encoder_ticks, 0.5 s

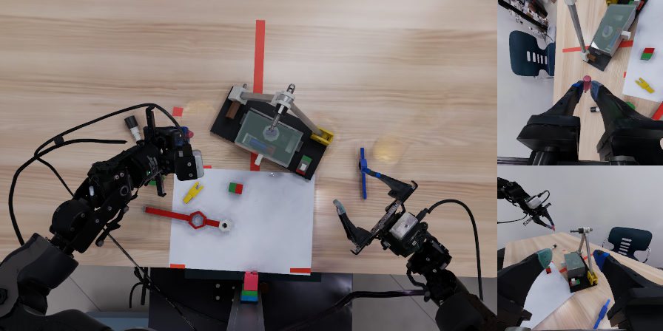R joints 6 57 -55 67 30 22 69, 263 -161 202, 63 76 14, 77 -64 0, 69. L joints -40 -61 59 97 -14 -32 14, 344 140 192, 51 -48 -72, -84 -9 -54, 12. Camera 222 20 1209, 7 0 -100, 4 -100 0
2114,2695,1420,2810,2392,2296,2831,69,1591,1352,2721,3156,1893,1688,2203,12

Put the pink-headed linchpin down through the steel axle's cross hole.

2114,2695,1420,2810,2392,2296,2831,70,1615,1379,2692,3239,1695,1877,2324,0
